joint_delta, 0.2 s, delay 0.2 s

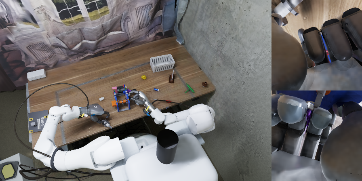R joints -30 -40 -89 -73 28 53 -46, 483 -22 105, 31 95 9, -93 28 24, 0, tips -40 -162 224, -40 -167 224, -8 -128 156, 13 -124 144, 20 -139 139. L joints 19 69 57 -85 40 -63 -2, 379 198 66, -18 -10 -98, 56 -83 -2, 36, tips -55 149 226, -53 192 226, -16 144 139, 0 148 130, 17 150 127. Camera -195 170 1238, 52 -19 -83, -34 -94 0

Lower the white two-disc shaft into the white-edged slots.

Rt500500500i500500500m500500500 L534512456475640485638502i500500500r500500500l500500500
